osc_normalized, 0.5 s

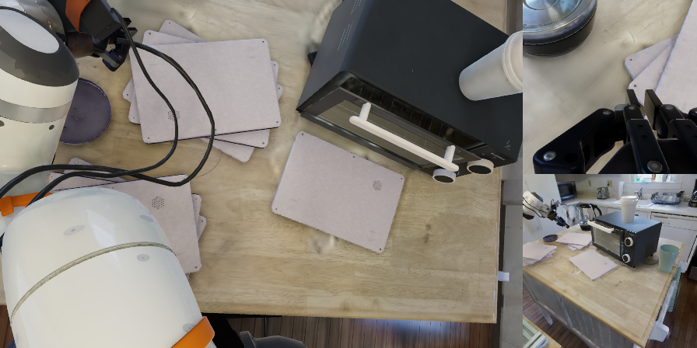R 747 249 76, 41 -56 -72, -82 -57 -2, 14. Camera 454 202 735, 7 -26 -96, -3 -97 26

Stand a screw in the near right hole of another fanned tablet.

[-0.001, -0.004, -0.004, 0.000, 0.000, 0.000, 0.67]
